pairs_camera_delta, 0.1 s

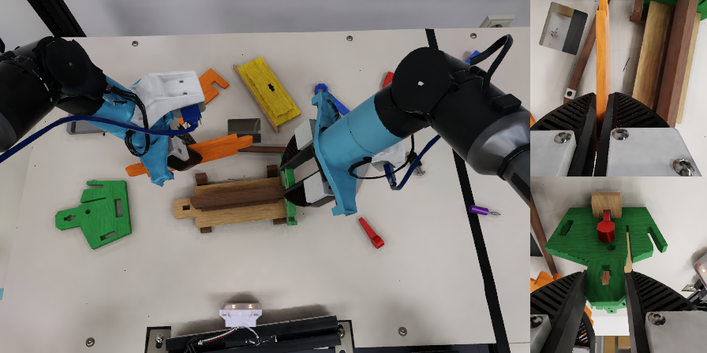R 38 3 541, -50 35 79, 12 93 -34, 32. L -116 -36 582, 42 28 86, 32 85 -43, 7. Camera 619, 0 -34 -94

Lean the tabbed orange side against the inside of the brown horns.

R: position x=+0 y=+0 z=+0 rotation rx=-0.1 ry=+0.0 rz=+0.0 grip=-32 | L: position x=+18 y=+14 z=-2 rotation rx=-1.1 ry=+4.5 rz=+4.9 grip=-7
